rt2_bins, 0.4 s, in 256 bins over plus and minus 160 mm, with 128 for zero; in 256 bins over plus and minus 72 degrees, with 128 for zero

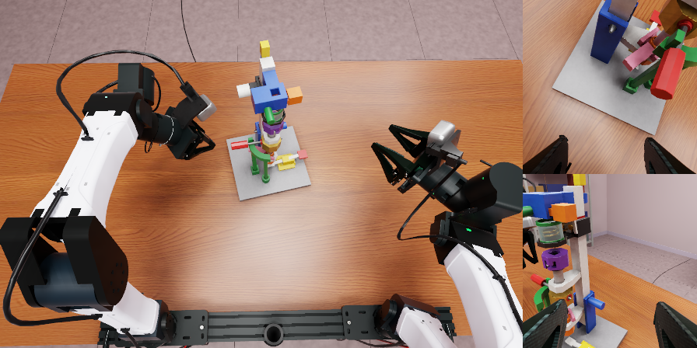R 325 -207 295, 73 69 0, 68 -73 -2, 53. L 393 151 183, 22 -59 -78, -80 -56 20, 47. Camera 58 35 795, 37 -1 -93, -2 -100 1

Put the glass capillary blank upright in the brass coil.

0 128 128 128 128 128 128 108 139 186 114 132 153 177 124
